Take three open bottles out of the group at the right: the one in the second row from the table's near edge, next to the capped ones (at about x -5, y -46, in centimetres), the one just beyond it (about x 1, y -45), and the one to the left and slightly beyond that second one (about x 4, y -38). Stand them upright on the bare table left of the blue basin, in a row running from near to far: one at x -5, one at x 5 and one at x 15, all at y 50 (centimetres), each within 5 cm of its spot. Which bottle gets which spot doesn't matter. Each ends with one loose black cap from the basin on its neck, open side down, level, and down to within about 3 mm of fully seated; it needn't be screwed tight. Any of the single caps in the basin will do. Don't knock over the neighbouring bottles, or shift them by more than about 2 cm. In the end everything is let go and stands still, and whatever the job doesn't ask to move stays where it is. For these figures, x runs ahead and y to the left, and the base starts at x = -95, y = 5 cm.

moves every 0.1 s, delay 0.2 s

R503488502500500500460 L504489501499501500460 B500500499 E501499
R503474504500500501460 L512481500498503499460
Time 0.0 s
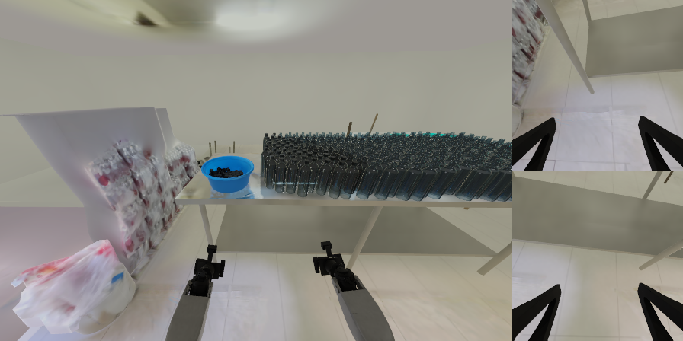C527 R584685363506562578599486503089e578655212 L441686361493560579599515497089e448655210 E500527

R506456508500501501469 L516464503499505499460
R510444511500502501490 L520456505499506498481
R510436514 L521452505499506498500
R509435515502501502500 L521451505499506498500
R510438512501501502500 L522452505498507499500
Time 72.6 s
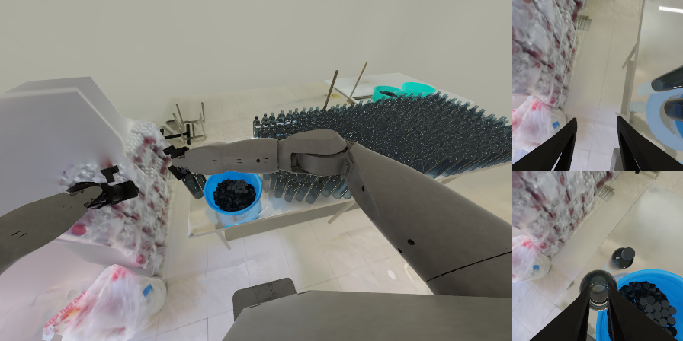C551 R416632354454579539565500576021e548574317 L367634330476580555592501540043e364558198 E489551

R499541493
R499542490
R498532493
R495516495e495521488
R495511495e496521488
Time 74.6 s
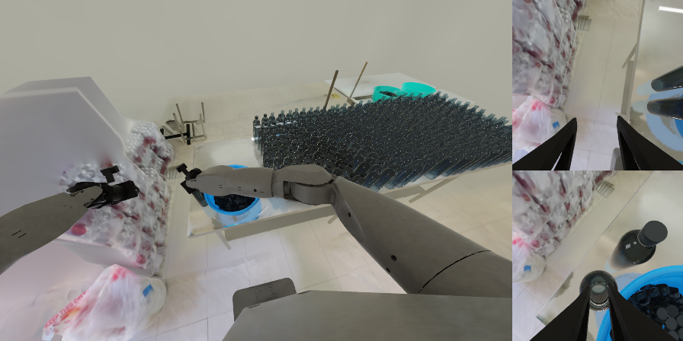C551 R417659355453579540565500576021e545597307 L367634330476580555592501540043e364558198 E489551

R499504493
R499504494
R500504495
R500504494
R500503495
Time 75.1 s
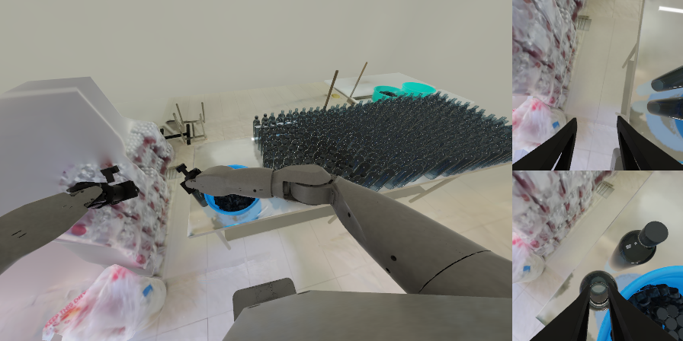C551 R416659355453578541565499576021e545597306 L367634330476580555592501540043e364558198 E489551

R500503496
R500503496
R500503495
R500503495
R500503495
R501503495
R501503495
R501503496
R501503496
R501503496
R501503496
R501504496
R501504496
R501503496
R501503495498500500526
R501503496498500500526
R502503498499500499518
R502497503
R500493505
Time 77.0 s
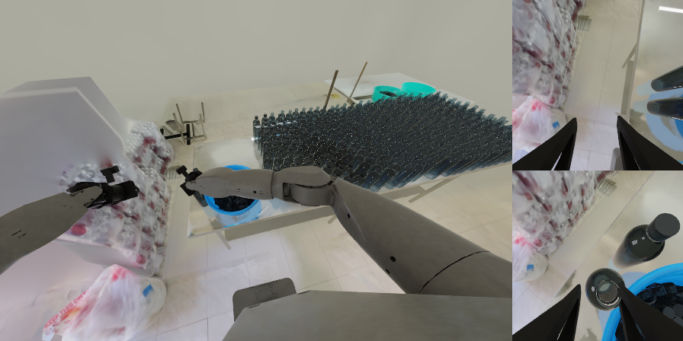C551 R416661352453579539565502576043e545598306 L367634330476580555592501540043e364558198 E489551

R500494504
R500496502
R500496502
R500496502
R500484502
R500472501
R503461503
R508458504
R513464507
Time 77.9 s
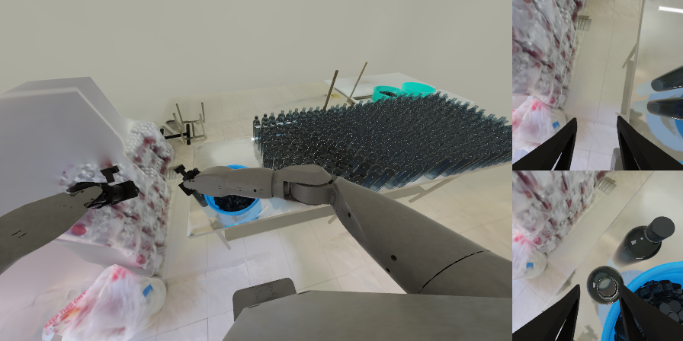C551 R416656351454580538565501576044e546596307 L367634330476580555592501540043e364558198 E489551

R525477511501503500500e525483515
R534485511500505500500e532485515
R528491510501504500500
R531496513501506500500
R535499511500508500500
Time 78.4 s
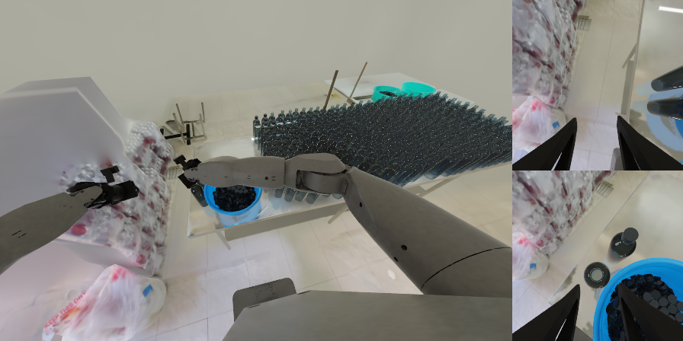C551 R424642353454579540567501575044e555590313 L367634330476580555592501540043e364558198 E489551

R530499504499506501500e526495505
R533503506499506500500e528493506
R539502511500507499500
R540497514500507500500
R540498513500507501500
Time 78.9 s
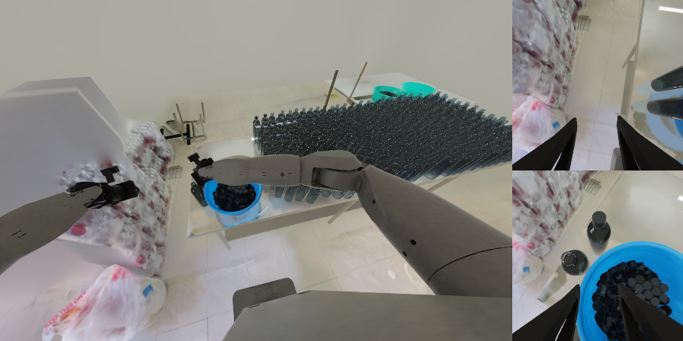C551 R438643356459580544574500567044e567589315 L367634330476580555592501540043e364558198 E489551

R541500511500507500500
R540502509500507500500e533491502
R540503508499506500500e532489502
R541500510500506500500
R540496513501507500500
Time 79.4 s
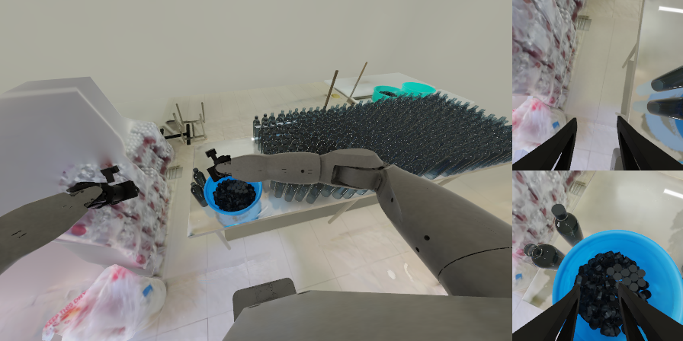C551 R456642360464579549581501559044e582589316 L367634330476580555592501540043e364558198 E489551

R540497512500507500500
R540500509499507500500e531489499
R539499509500507501500e530487499
R541498512501507500500 L506499503500503500492
R541497512500507500500 L512500506500506501492
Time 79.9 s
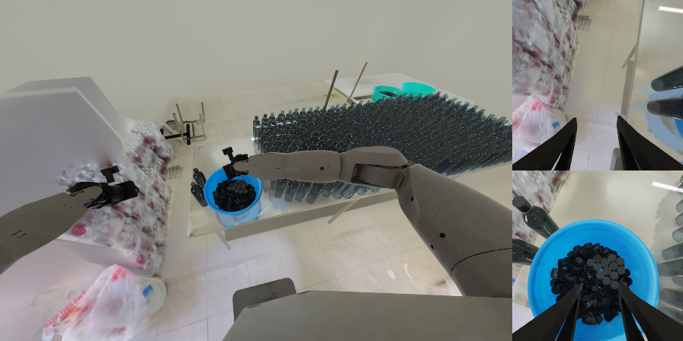C551 R473642364469580552586501550044e596586315 L367634330476580555592501540043e364559198 E489551

R540498510500507500500 L515501508499507501495
R540498510500507500500 L523503511499509500500
R540499509500507500500 L530503515499511499500
R539499509500507500500e528488493 L530503515498512500500
R540500509500507500500e528488493 L530503515498512500500
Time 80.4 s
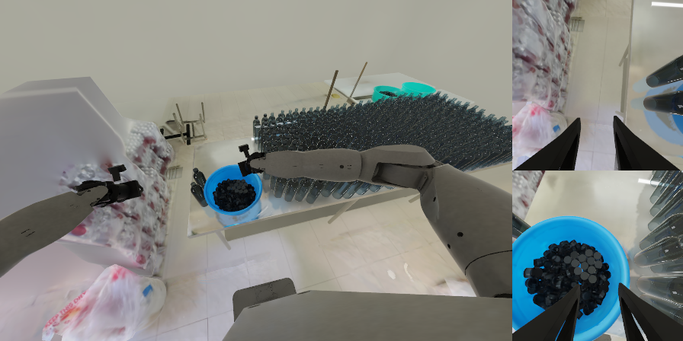C551 R491641369475579556591500541044e609583313 L372635333480580556595502531035e364559200 E489551

R541499509500506500500 L529503515499512500500
R540497510500507500500 L528501516499511500500
R541497511500507500500 L527502516498511501500
R540498510500507500500 L528501517499512501500e504509518
R539498509500507501500 L528501516499512500500e504509517
